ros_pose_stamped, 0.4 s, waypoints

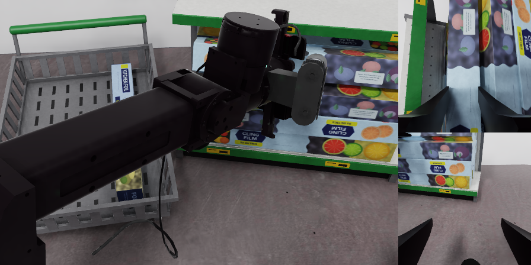R 240 -314 111, 97 -4 -26, -4 -100 -1, 92. L 482 -172 217, 66 -68 -31, -35 9 -93, 37. Camera -48 18 617, 71 -6 -70, -8 -100 0
right_pose: {position: {x: 0.2402, y: -0.3139, z: 0.1108}, orientation: {x: 0.793, y: -0.019, z: 0.608, w: 0.008}}
right_gripper: {position: 0.0916}
left_pose: {position: {x: 0.4821, y: -0.1720, z: 0.2169}, orientation: {x: -0.376, y: 0.718, z: -0.561, w: 0.166}}
left_gripper: {position: 0.0366}

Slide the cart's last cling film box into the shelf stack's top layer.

left_pose: {position: {x: 0.4807, y: -0.1719, z: 0.2167}, orientation: {x: -0.378, y: 0.720, z: -0.558, w: 0.161}}
left_gripper: {position: 0.0500}
